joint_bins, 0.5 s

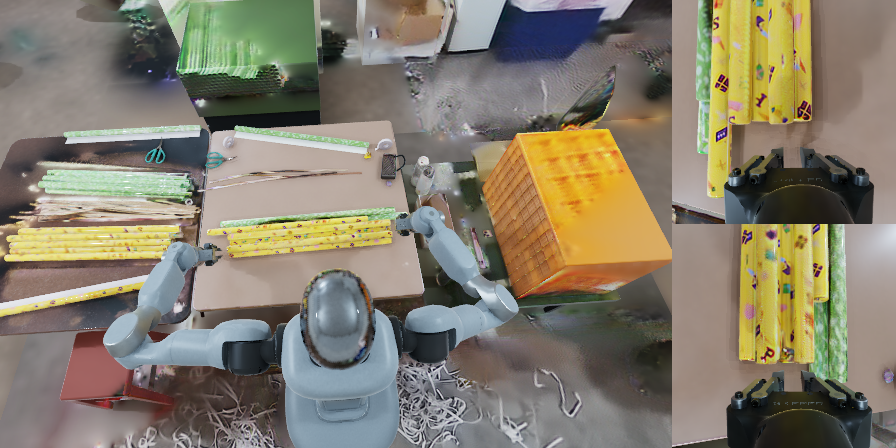R joints -40 39 -5 98 -26 -20 -65, 528 -274 69, 40 20 -89, 91 3 42, 20. L joints 53 -12 11 -84 1 -2 39, 477 480 19, 42 -18 -89, -91 -2 -42, 20. Camera -141 5 1435, 45 -2 -89, -7 -100 -1

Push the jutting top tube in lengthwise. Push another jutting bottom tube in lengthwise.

163 162 115 99 124 126 105 50 117 120 126 157 134 105 139 50
